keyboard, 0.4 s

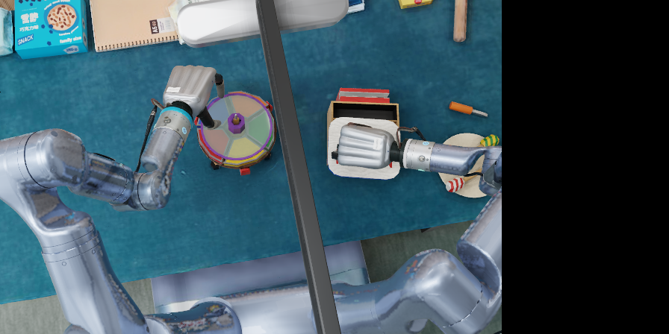R 218 1138 373, 0 99 17, -100 0 4, 14, tips -8 105 112, -23 115 143, -29 85 92, -45 83 82, -60 78 70. L -63 1001 417, 48 87 -4, 12 -2 99, 49, tips -1 88 123, 15 128 146, 19 66 66, 34 65 59, 50 71 53. Camera 1221, 0 96 29, 100 0 0

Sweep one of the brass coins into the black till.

R> d2 w20 x2 L> z6 thumb 0 -1 1
